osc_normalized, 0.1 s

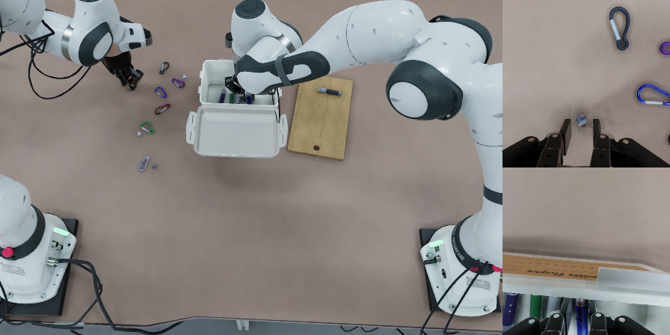R 453 13 17, 0 1 -100, 10 -99 -1, 22. L 480 370 25, -1 0 -100, -49 -87 1, 28. Camera -271 -11 1123, 41 1 -91, 3 -100 1

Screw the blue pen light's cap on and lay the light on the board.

[0.000, 0.000, 0.000, 0.000, 0.000, 0.000, 0.49, 0.000, 0.000, 0.000, 0.000, 0.000, 0.000, 0.36]
